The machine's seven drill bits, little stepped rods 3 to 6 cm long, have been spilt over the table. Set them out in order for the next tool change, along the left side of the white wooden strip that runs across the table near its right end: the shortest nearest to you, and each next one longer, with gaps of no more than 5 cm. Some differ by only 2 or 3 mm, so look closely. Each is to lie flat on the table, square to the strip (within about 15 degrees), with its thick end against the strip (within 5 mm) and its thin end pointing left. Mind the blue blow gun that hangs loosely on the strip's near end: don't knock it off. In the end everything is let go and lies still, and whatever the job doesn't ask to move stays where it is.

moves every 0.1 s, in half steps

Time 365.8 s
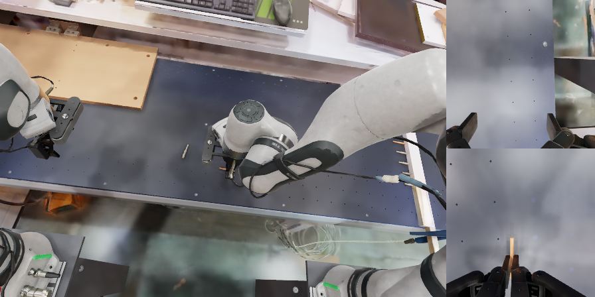C563 R528705331500600501517499598007e591553284 L403679337501600501482501402089e399536247

R551434509
R581448511
R626468520
R656482526
R676490530
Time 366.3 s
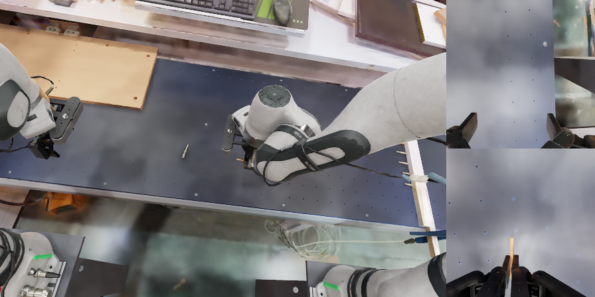C563 R546699337502600500518500598007e599547278 L403679337501600501482501402089e399536247

R683492536
R681492538
R679492540502498506493
R675492541504498506493
R673494543504498506493
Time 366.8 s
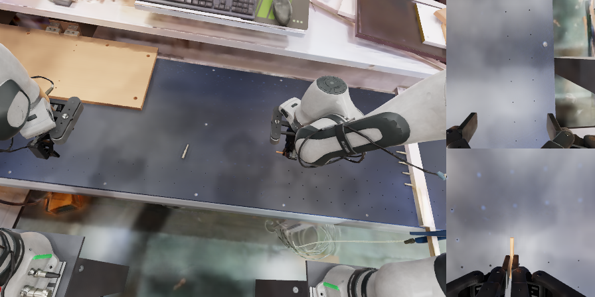C563 R582698346502600498518502598007e610545276 L403679337501600501482501402089e399536247

R671494543504498506493
R671496545504498506493
R670496549504500506493
R668496555504500506493
R668498559504498506493
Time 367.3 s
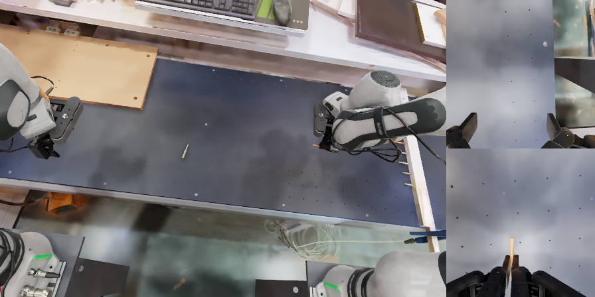C563 R617697354502600499518500598007e621545275 L403679337501600501482501402089e399536247

R668504561502498506493
R668510561
R668514561498498506493
R669516563498498506493
R669518565500498506493
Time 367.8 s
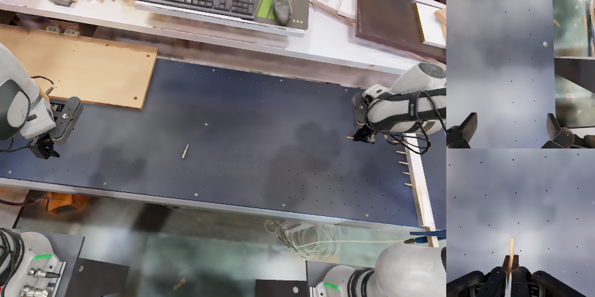C563 R651695363503600500518500598007e632549278 L403679337501600501482501402089e399536247

R671520567501500508493
R673522567501500508493
R669530567501500508493
R663538565501498508493
R642548561501498508493
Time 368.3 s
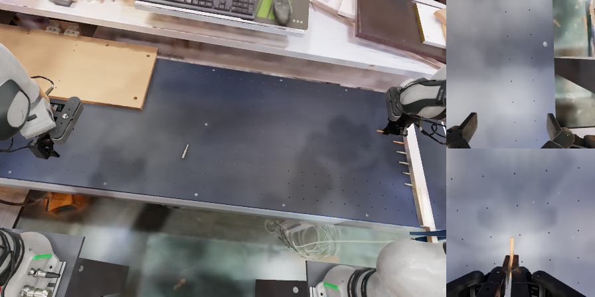C563 R684696372503600499519500598007e645559284 L403679337501600501482501402089e399536247

R624556558501498508493
R597558550503498508493
R577556543503498508493
R558548530502498506493
R545542519502500506493
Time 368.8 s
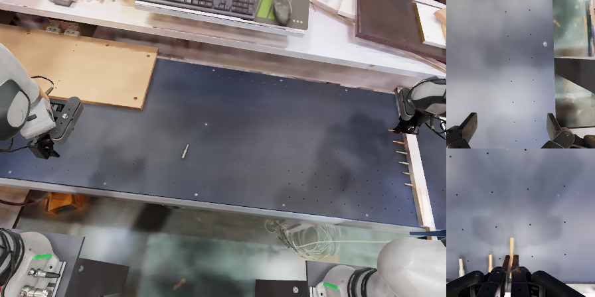C563 R701703378503600499518500598007e654570289 L403679337501600501482501402089e399536247

R539532511502500506493
R536526506502498506493
R532520504502498506493
R528518502502498506493
R522516503502500506493
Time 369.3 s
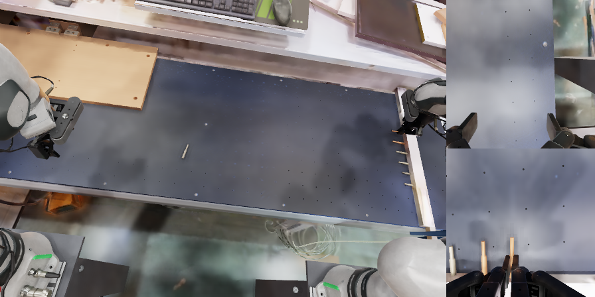C563 R706705378503600499518500598007e656574290 L403679337501600501482501402089e399536247

R516516503502500506493
R510516503502498506493
R506516502502498506493
R504514502502498506493
R504514502502500506493
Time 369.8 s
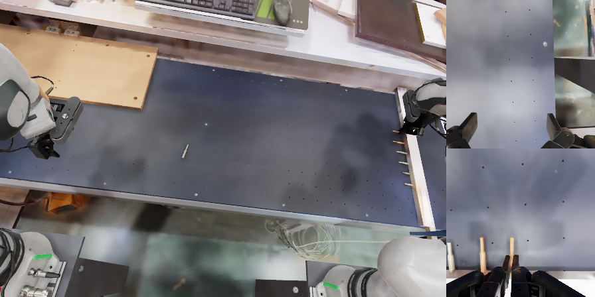C563 R707706378502600499518500598007e657575290 L403679337501600501482501402089e399536247

R504514502502500506493
R504512502
R504510502
R502506502
hold
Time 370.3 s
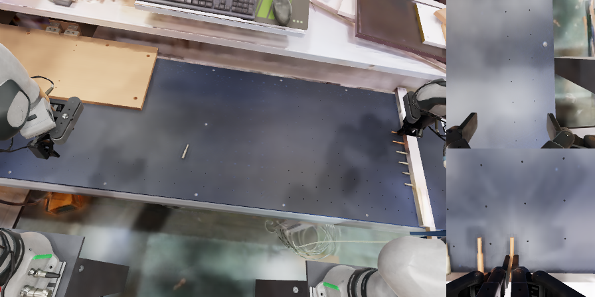C563 R708708378500600500518500598007e658576290 L403679337501600501482501402089e399536247

hold
hold
hold
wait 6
R500496500500500500540
R500494500500500500540
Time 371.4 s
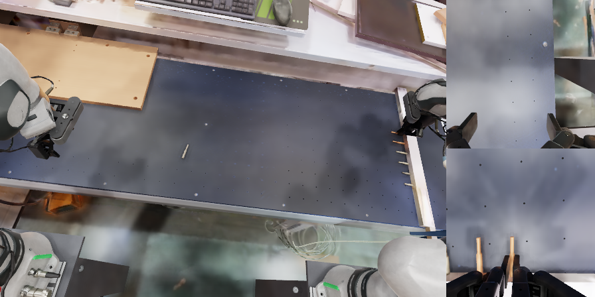C563 R708707379500600500518500598014e658576290 L403679337501600501482501402089e399536247

R500482500500500500540
R496472496498500500540
R486456493498498500540
R477442489498496502540
R445450486498490502540
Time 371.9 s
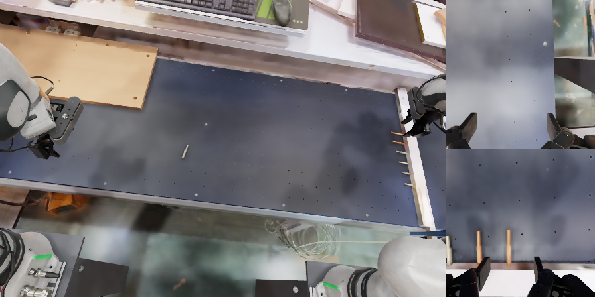C563 R709702380501600501517499598064e656574290 L403679337501600501482501402089e399536247

R414462478498484502530
R365480465498478502520
R335492455498472500511
R312496450498466498500
R304496445500464496500
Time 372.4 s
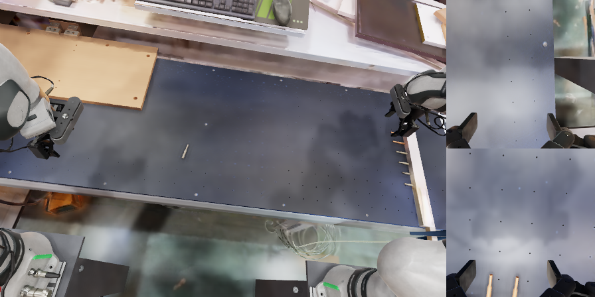C563 R684699379498600500503500600089e649565287 L403679337501600501482501402089e399536247

R304494443500462496500
R308492441502464494500
R314490438502464494500
R316490440504464494500
R318490442504466494500
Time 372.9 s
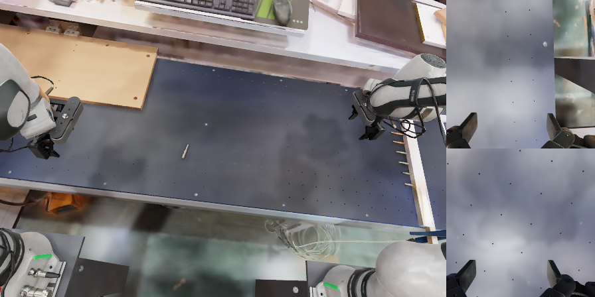C563 R647699373497600499478501598089e637556285 L403679337501600501482501402089e399536247

R318490444504468494500
R318492446504468494500
R320492448504468494500
R320492450506468494500
R322494452506468496500
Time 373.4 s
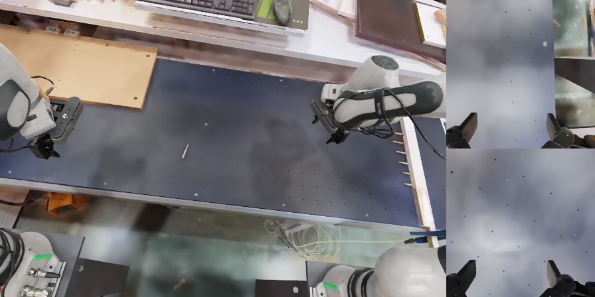C563 R611699367498600498457501590089e625551284 L403679337501600501482501402089e399536247

R325494453506468496500
R327494455506468496500
R327494457506468496500
R325496459506466498500
R325498459506466498500
